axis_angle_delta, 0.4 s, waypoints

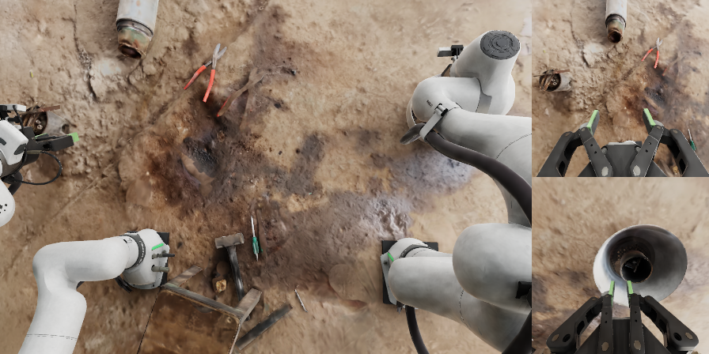R 474 -530 149, -1 -1 -100, -1 -100 1, 29. L 346 522 390, 47 -1 -88, 0 -100 1, 90. Camera 149 -197 1122, 11 18 -98, 2 -98 -18

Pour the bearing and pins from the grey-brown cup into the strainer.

right position: 0.3 -0.2 -5.2; rotation: -0.06 -0.32 0.95 0.4; gripper: 2.9
